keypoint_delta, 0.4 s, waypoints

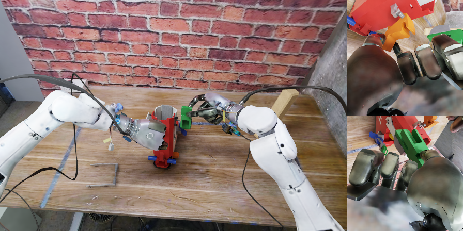R 49 562 536, -85 51 12, -27 -24 -93, 12, tips 3 -150 241, 3 -170 243, 12 -136 156, 36 -137 150, 50 -146 133. L -59 669 486, 15 79 60, 98 -6 -18, 19, tips -39 156 226, -39 187 225, -16 150 130, 6 152 125, 21 163 111. Camera 880, 0 74 68, 100 0 0

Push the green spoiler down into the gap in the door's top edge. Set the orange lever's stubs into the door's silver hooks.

R500500500497497489503503511t500500500m500500500r500500500 L501504510484502500522501494t500500500i500500500m500500500r500500500
